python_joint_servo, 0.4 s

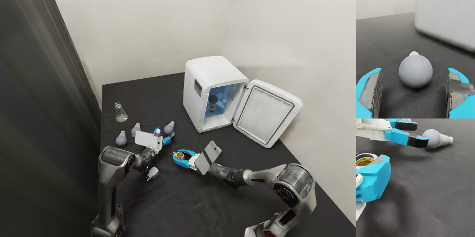R joints 22 98 -31 -16 -45 146, 344 49 79, 61 72 -33, 76 -65 -1, 35. L joints 54 119 -44 3 -58 134, 522 118 53, 91 -36 -21, -37 -93 0, 85. Camera -130 76 869, 68 -3 -73, -2 -100 3
right.servo_j([0.377, 1.714, -0.545, -0.279, -0.790, 2.540])
right.gripper.move(0.035)
left.servo_j([0.945, 2.084, -0.764, 0.056, -1.020, 2.334])
left.gripper.move(0.085)

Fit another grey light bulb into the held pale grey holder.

right.gripper.move(0.000)
left.servo_j([0.942, 2.241, -0.991, 0.066, -0.941, 2.327])
left.gripper.move(0.086)
